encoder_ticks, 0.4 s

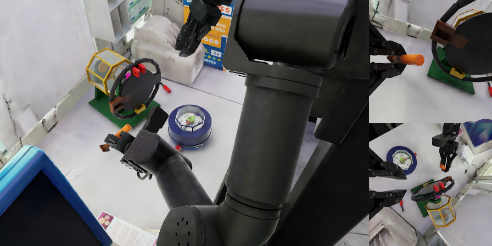R joints -60 -64 70 -141 -107 55 -46, 313 -93 271, 36 33 -87, 75 -66 6, 26. L joints 3 44 -40 -105 -30 23 -5, 429 174 65, 74 -29 -60, -66 -18 -73, 14. Camera -21 596 847, 27 -58 -77, -90 -43 0
1370,1318,2848,440,832,2679,1522,26,2081,2549,1590,856,1710,2310,1988,14

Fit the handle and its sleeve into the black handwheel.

1527,1326,2913,473,1038,2498,1507,26,2054,2556,1523,840,1583,2363,1965,0
